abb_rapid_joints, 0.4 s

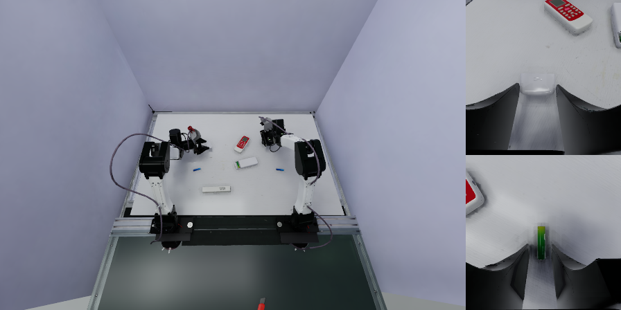R joints 9 121 77 -3 -13 -14, 502 -195 19, 62 33 -71, 47 -88 0, 28. L joints 0 120 57 38 64 25, 452 166 56, 41 -89 -21, -91 -41 -3, 48. Camera -171 21 957, 52 -1 -85, -1 -100 1
T_ROB_R: MoveAbsJ [9.3,120.9,77.2,-3.1,-12.9,-13.9], vmax, fine, tool0;
T_ROB_R: g_MoveTo 27.7;
T_ROB_L: MoveAbsJ [-0.3,120.1,57.1,37.5,63.5,25.2], vmax, fine, tool0;
T_ROB_L: g_MoveTo 48.3;

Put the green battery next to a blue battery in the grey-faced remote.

T_ROB_R: MoveAbsJ [9.2,120.6,77.7,-3.9,-13.0,-14.0], vmax, fine, tool0;
T_ROB_R: g_MoveTo 0.0;
T_ROB_L: g_MoveTo 43.0;
